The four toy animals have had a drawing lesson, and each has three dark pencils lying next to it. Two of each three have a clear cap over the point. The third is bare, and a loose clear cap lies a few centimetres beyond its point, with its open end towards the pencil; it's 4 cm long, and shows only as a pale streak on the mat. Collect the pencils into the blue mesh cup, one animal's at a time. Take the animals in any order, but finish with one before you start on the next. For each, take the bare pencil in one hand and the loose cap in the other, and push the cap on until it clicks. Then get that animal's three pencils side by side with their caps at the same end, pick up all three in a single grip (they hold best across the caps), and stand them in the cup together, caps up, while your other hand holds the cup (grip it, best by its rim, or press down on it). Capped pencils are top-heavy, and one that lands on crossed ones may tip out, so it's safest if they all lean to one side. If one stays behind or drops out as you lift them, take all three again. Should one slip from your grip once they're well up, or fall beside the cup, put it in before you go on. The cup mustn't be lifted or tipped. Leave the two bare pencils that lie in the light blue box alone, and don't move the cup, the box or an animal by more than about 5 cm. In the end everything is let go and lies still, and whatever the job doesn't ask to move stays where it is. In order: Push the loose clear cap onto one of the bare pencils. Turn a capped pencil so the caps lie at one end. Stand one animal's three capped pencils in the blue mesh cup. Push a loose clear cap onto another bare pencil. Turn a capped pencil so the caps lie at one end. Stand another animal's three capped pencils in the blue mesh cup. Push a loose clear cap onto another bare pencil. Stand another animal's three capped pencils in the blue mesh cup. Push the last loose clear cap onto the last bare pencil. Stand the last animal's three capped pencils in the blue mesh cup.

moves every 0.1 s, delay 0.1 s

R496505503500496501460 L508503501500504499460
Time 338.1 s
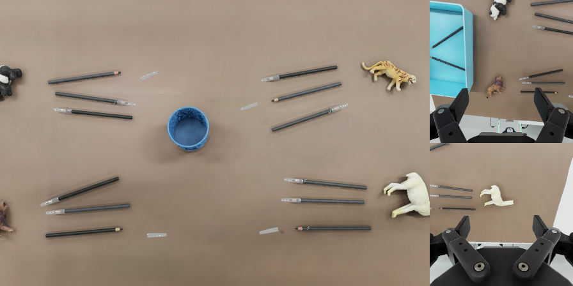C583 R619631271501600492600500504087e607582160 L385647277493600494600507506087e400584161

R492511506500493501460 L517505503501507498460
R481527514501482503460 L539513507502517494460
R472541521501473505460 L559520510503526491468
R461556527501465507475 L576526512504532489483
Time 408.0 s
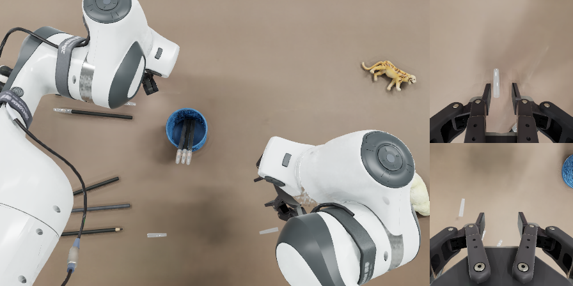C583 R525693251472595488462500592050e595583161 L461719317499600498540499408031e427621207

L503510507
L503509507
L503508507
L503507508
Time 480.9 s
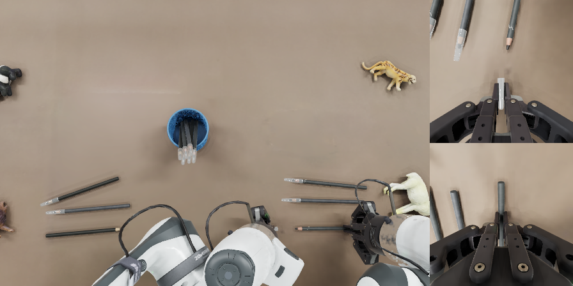C583 R576721230483598500501500400007e600581141 L533721228531595507520501402010e430595175

R502498498 L499456498
R502498498 L499433498
R501491498 L493420498
R501483498 L485416497
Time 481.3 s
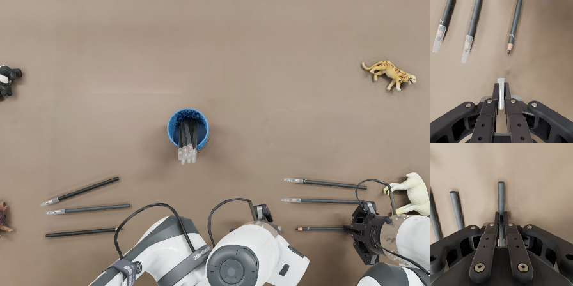C583 R576721229482598499501499400007e600581140 L534712229531595505522498402010e428592172

R497466501 L465433499503504500490
R493451504 L449452500502506500490
R479447511502500499493 L427474504502507500490
R467449516502499497493 L410489505502508500490
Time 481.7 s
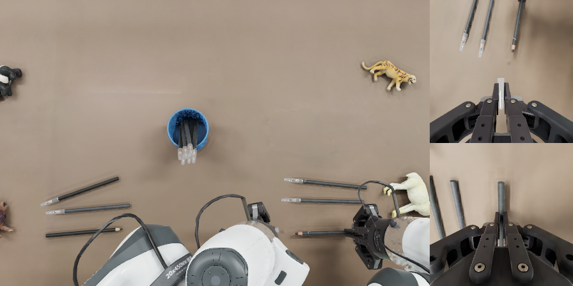C583 R575715228481598498502498400007e600581135 L529694230531595504519498402010e421587162

R450461521501497496493 L407497505502508501490
R436472524500496496493 L411498503503508501490
R434482525500496496493 L433505498503505500490
R436490526499497496493 L454511495503503499490
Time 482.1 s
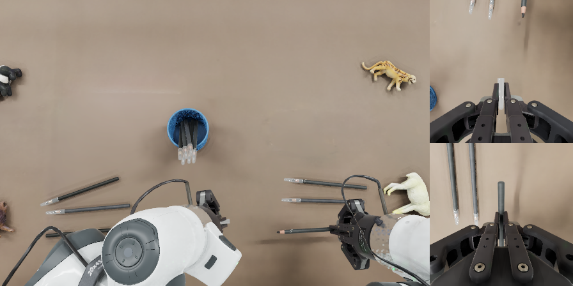C583 R562701231480598500505501400007e599582128 L504693235531595501511497401010e414583152

R446498522498498497493 L484514492502502499490
R453503518497499497493 L507512495503502499490
R464505514497500497493 L518506498503501499490
R472506512498501497493 L523504499503501498490
